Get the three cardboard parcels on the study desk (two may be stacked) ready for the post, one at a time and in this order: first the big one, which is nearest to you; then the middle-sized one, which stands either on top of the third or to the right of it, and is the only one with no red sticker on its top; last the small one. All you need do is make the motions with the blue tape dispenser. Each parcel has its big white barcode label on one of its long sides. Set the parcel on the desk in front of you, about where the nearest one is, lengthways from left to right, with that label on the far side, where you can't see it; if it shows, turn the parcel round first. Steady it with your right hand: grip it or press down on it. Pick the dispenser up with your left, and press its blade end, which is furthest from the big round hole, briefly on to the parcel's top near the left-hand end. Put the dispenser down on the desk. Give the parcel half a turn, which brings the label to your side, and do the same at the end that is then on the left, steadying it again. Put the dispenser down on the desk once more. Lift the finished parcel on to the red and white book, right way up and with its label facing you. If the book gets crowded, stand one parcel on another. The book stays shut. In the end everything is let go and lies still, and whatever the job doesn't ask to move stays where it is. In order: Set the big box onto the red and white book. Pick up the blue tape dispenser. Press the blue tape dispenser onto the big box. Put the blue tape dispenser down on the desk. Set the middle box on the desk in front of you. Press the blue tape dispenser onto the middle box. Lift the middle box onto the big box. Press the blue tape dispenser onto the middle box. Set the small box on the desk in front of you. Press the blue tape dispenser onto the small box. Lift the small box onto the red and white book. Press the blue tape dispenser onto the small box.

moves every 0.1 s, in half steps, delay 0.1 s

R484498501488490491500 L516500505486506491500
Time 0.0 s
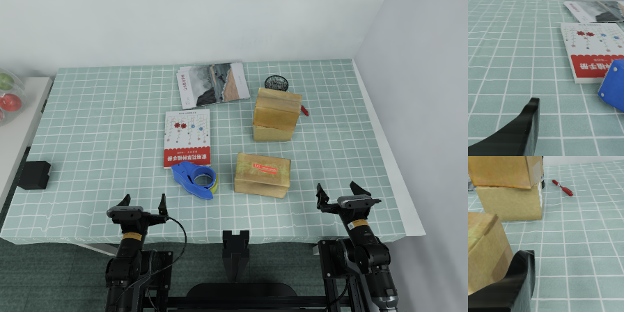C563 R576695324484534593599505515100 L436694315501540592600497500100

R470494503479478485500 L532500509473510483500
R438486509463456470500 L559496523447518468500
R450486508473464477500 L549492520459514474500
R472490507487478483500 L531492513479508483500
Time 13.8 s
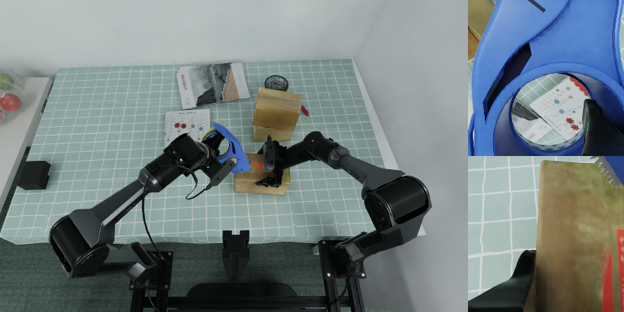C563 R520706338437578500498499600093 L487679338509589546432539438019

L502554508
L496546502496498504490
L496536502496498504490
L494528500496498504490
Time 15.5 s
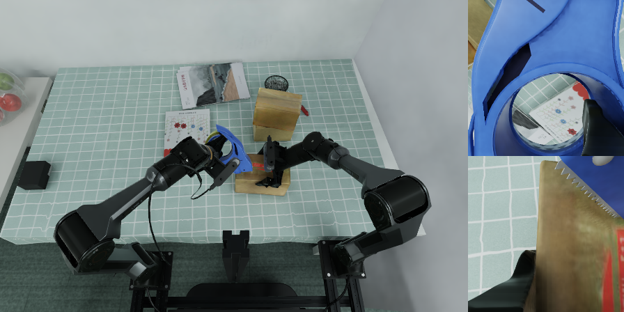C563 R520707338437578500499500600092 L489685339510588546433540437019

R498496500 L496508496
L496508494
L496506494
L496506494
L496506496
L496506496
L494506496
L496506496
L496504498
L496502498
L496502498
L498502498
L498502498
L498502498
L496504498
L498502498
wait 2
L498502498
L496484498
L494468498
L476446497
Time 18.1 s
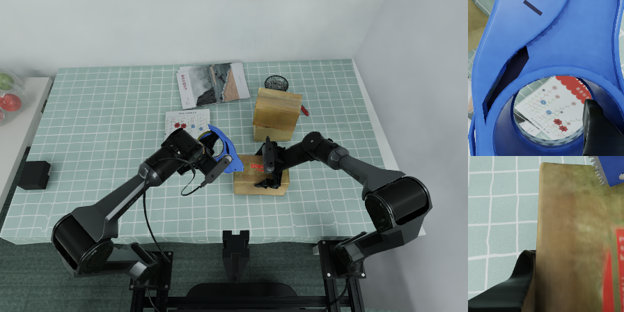C563 R519704337435576499496498600099 L476683335503594534435527429019

R508516502496504496500 L459512432468446447490
R508520498496502496500 L473526441467438438490
R508518496496502496500 L476528461471434437490
R508518496 L477546483478442445490
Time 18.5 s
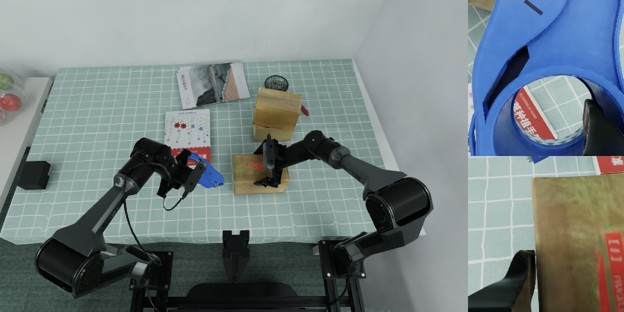C563 R519704338435576500497498600099 L465695320515599504465509407019

R506516498 L480562503486450453490
R504510498 L491560526501466470490
R502506498 L500554542511476482490
R502504498 L506534554518484491490
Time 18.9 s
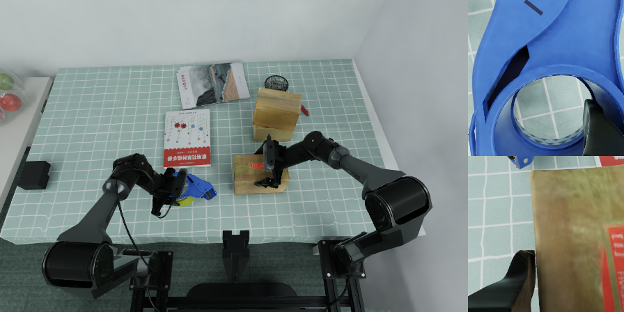C563 R519705338436577500498499600099 L461710313531594490482495402019

R502504498 L505520560520484493490
L505508558522486495490
L505510556520484497490
R504502498500516498500 L504508552520484499490
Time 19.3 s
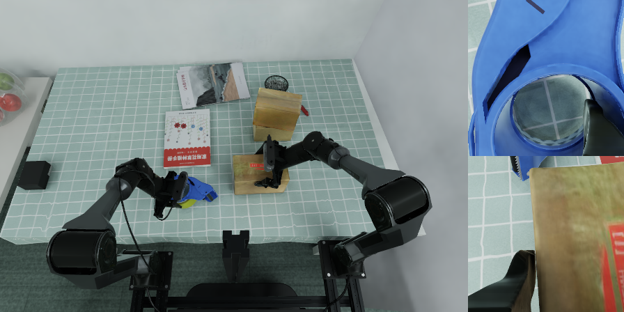C563 R520706338436577500499499600099 L461714314534594491481498402019

R506502498498534496500 L502504550518484499490
R508500498496560492500 L500500548516484501540
R510498502496578490500 L500498546516484501540
R512496503494582490500 L500492546516484501534
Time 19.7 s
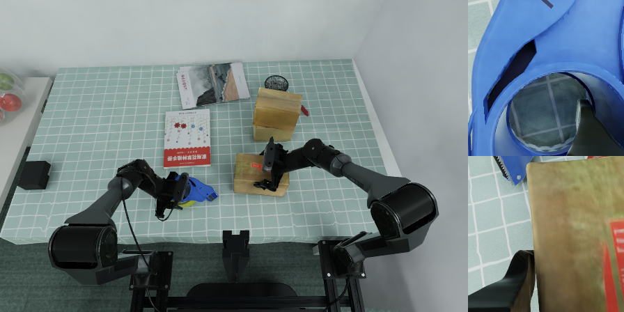C563 R522707337444581517531501595100 L462717314534593490481496402054

R508492506496564494500 L500484550518484501514
R506494506496554496500 L500482554520484501500
R502490504498544498500 L500482548518486501500
R504490502494550496500 L500484538516490501500
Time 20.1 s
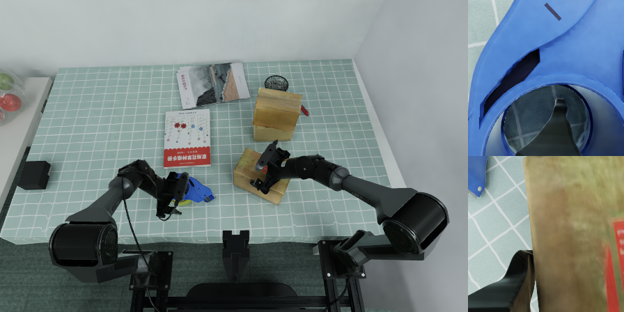C563 R523708337455585529556501583100 L461717317534594494486499401063

R504490504496546498500 L501486524510494498500
R506488506492562494500 L502490510
R508488506486576491500 L502494502
R510488508480590489500
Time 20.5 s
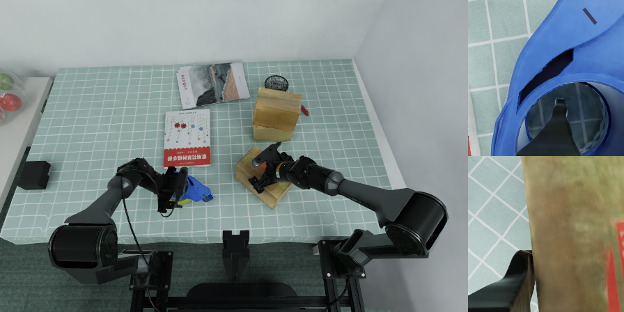C563 R524708337471589536579502561100 L461716320534594500489504401063

R512488509476594491500 L504500496502492500500
R512490505474590493500 L506502496502484500500
R510490500470588497500 L510504494502474498500
R508492496468588501500 L513510489500470498500
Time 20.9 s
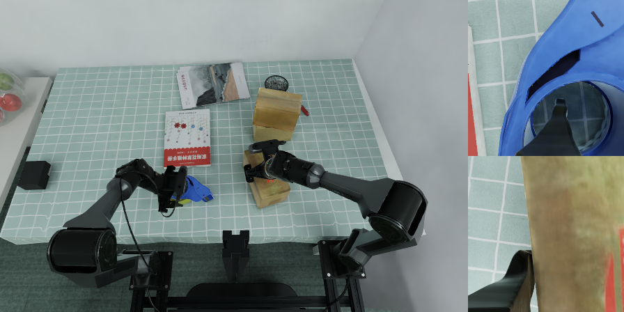C563 R526707338497595530600501507100 L462715321534594506499507400063

R506492492464588506500 L515510487500466498500
R506494490461588510500 L515512487502464498500
R507494488459586516500 L515512487502466498500
R505494488459584522500 L513510489502468498500
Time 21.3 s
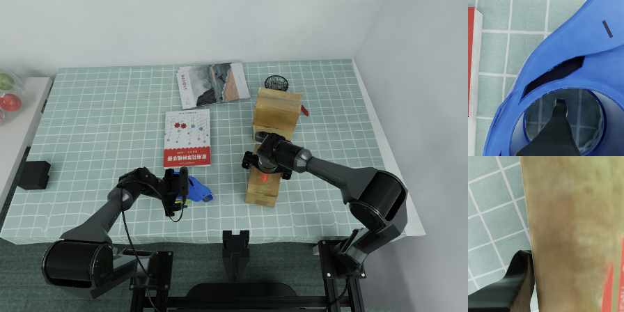C563 R526707339502599513593503464100 L464715320534593513515508402063

R501494488459582530500 L508508490500478498500
R495494488458580536500 L504508492498486500500
R488494491458574544500 L502508492
R484492493460570550500 L500510492
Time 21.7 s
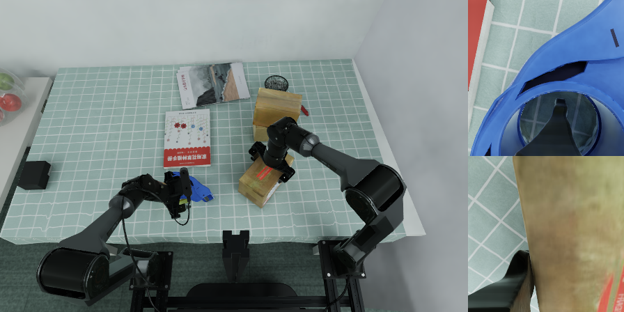C563 R527707339485599494566505425100 L465715320533593517526509404063

R480494495463568558500 L498510492
R476494501469566563500 L496510490
R472490505479564563500 L498508492
R470488509485564561500 L498504496
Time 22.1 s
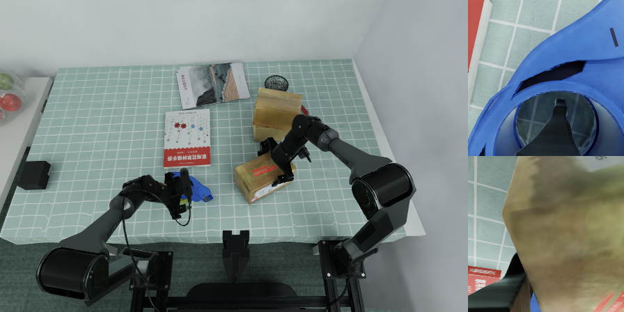C563 R525706340452587488531504405100 L465716319533593517526508404063

R471488511494558554500 L500502498500502500460
R475486513498550546500 L500500500500500500460
R481486511501536532500 L500500500500500500460
R486486509501524522500 L500500500500500500479
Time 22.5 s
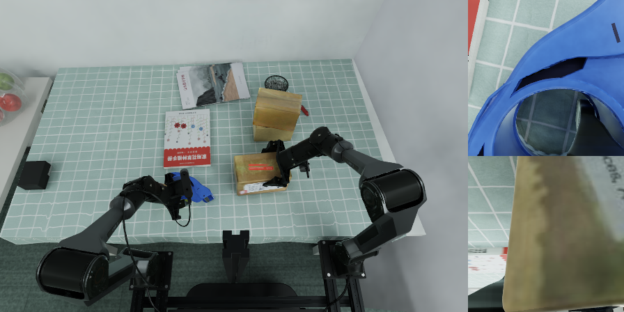C563 R522706341430572502501504400100 L465716320532593518526510404022

R490486508503512512500 L500502496498502500487
R492486506504506508500 L500502496498502500487
R494486506504502506500 L500502496498500500487
R494486506504502504500
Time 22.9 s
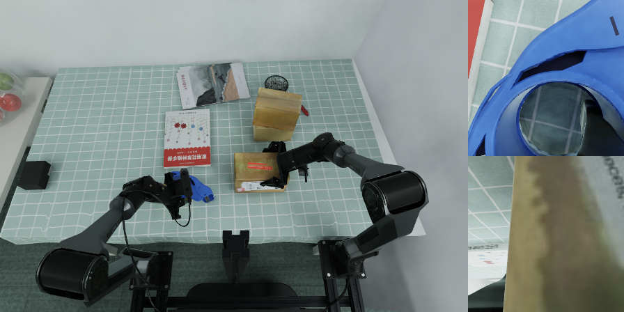C563 R522706342428569506496504400100 L465716320532593518526510404022

R494486504
R494488504
R496492502
R496496502
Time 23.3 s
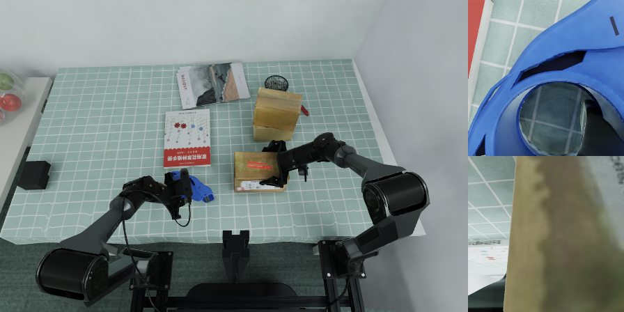C563 R521704342427568507495505400100 L465716320532593518526510404022

hold
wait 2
R498498500500496500500 L500484498500500506490
L500468498500500510490
R500498500500492500500 L502422508501502518490
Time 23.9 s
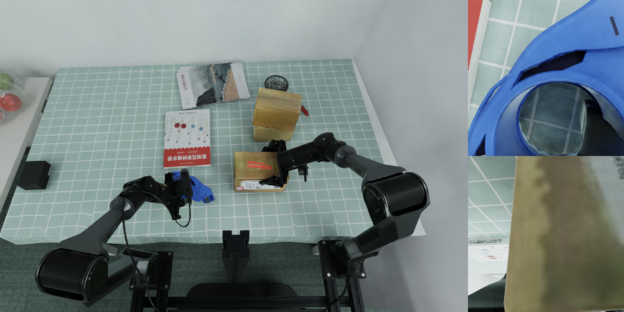C563 R521704343427568508495505400100 L465716318530594515525508403022

R500502496500490500500 L505380524511504525490
R500504494498490500473 L513350557527508529490
R502506494498494500473 L521342575539514532490
R502506496496496500481 L546350586547518528490
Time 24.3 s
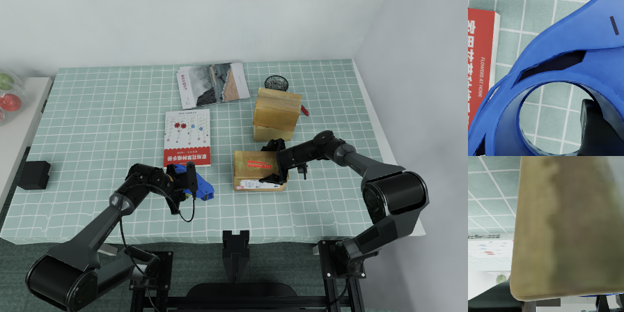C563 R520703343426567506498506400093 L467698322514597518516516403022

R504506496496496498481 L568362587551522526490
R504506496496496498481 L596386580545520520490
R504508496 L617400573542516512490
R502508494 L609436559532510503490
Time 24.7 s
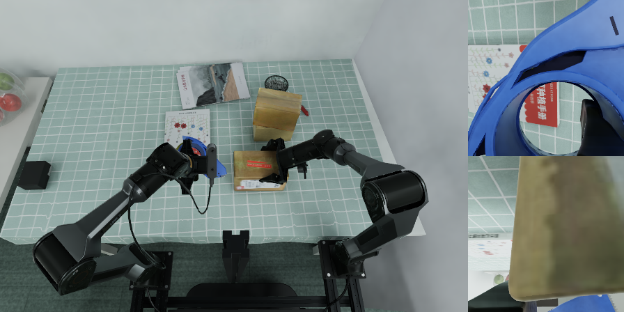C563 R520703343426567505499506400093 L480681333503593537499537407022

R502508494 L596466546522506499490
R502508496 L565498531514502495490
R502508496 L545514522512502493490
R502508496 L531518517512502491490
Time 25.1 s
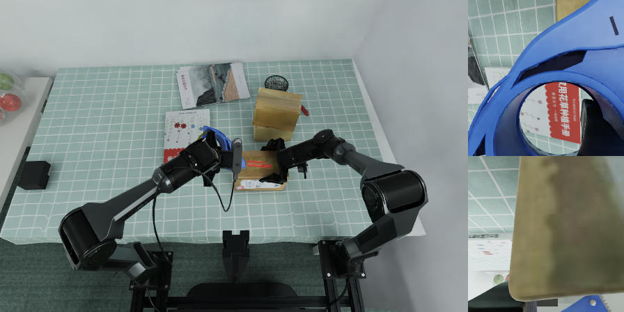C563 R520703343426567505499506400093 L490682337500591542496542409022

R502508496 L525528515510502492490
R502506496 L520528511506504494490
R502506496 L514532507504504496490
R502506496 L512528505
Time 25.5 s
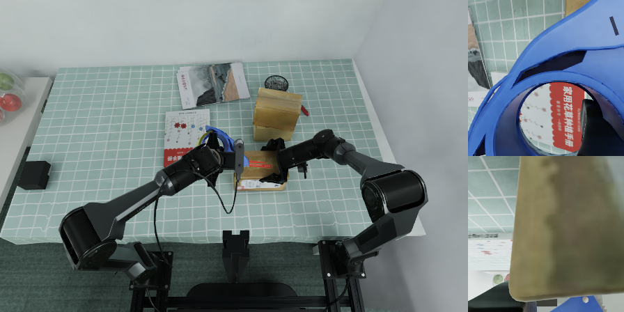C563 R521703343426567505499506400093 L492683338504588547499547412022

R500506496 L512526505
R500506496 L512524505
R500506496 L510524504
R500504496 L510524502
